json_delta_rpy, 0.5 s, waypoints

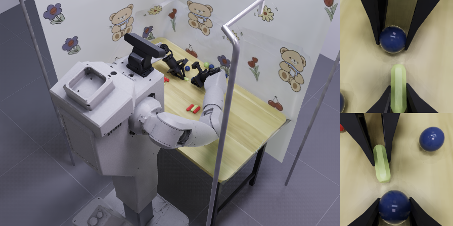R 681 153 19, 1 72 -69, 100 -1 0, 34. L 660 222 16, 14 -66 -74, -98 -21 1, 18. Base. Camera -738 -858 1808, 49 41 -77, 65 -76 0

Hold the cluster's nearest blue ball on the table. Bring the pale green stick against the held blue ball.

{"right": {"position": {"x": -0.8, "y": 0.7, "z": -0.9}, "grip": 0.26}, "left": {"position": {"x": 5.8, "y": -4.8, "z": 0.5}, "rotation": {"roll": 0.0, "pitch": -0.3, "yaw": 0.0}, "grip": 0.05}}
